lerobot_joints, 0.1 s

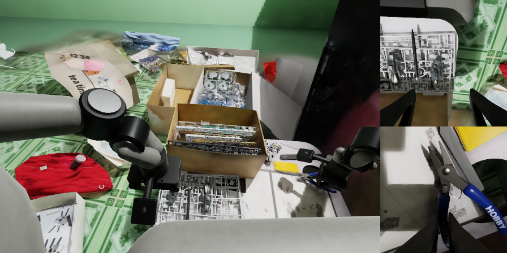R joints -54 69 -87 -93 36 36 -24, 351 -376 27, 0 0 -100, 77 -64 0, 11. L joints -74 72 -91 -134 -44 -33 -60, 275 134 183, 0 1 -100, 8 100 1, 60. Torso joints 138. Base. Camera 66 61 615, 69 -1 -72, -2 -100 -1
{"right_j1.pos": -54.2, "right_j2.pos": 68.7, "right_j3.pos": -86.6, "right_j4.pos": -93.1, "right_j5.pos": 36.1, "right_j6.pos": 36.1, "right_j7.pos": -23.8, "right_grip.pos": 12, "left_j1.pos": -73.6, "left_j2.pos": 72.5, "left_j3.pos": -90.7, "left_j4.pos": -134.1, "left_j5.pos": -44.0, "left_j6.pos": -33.3, "left_j7.pos": -60.2, "left_grip.pos": 67, "t1.pos": 138.4, "forward.pos": 0.0, "left.pos": 0.0, "turn_left.pos": 0.0}

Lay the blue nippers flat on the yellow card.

{"right_j1.pos": -57.8, "right_j2.pos": 70.4, "right_j3.pos": -87.1, "right_j4.pos": -96.1, "right_j5.pos": 36.1, "right_j6.pos": 38.6, "right_j7.pos": -25.2, "right_grip.pos": 4, "left_j1.pos": -73.6, "left_j2.pos": 72.5, "left_j3.pos": -90.7, "left_j4.pos": -134.1, "left_j5.pos": -44.0, "left_j6.pos": -33.3, "left_j7.pos": -60.2, "left_grip.pos": 67, "t1.pos": 138.4, "forward.pos": 0.0, "left.pos": 0.0, "turn_left.pos": 0.0}
